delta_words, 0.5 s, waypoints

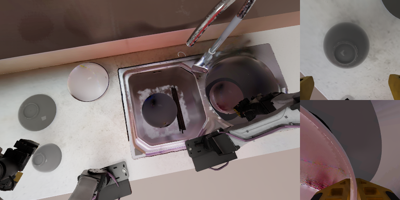R 478 838 137, -9 99 10, 57 14 -81, 6. L -424 562 -82, -15 99 6, 39 0 92, 86. Camera 699, 0 97 23, 100 0 0

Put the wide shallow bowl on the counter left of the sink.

R up 50 tipnear 1 tipright 1 close 6 L left 1 tipaway 0 close 1
